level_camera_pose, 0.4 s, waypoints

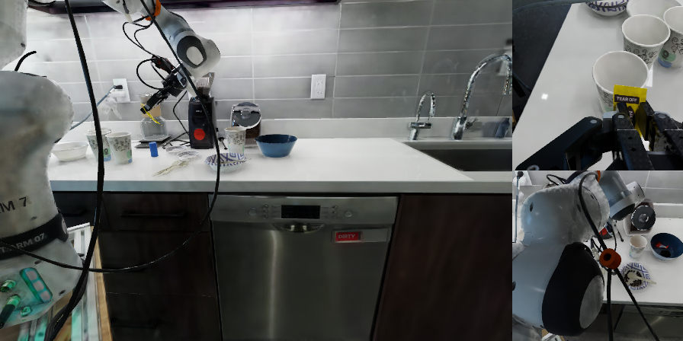R -415 98 952, -78 61 -13, -14 3 99, 15. Camera 301, -1 34 94, 100 2 0
R396525488422561487486503599015

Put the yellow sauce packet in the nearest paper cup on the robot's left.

R367523486409539489488500599000
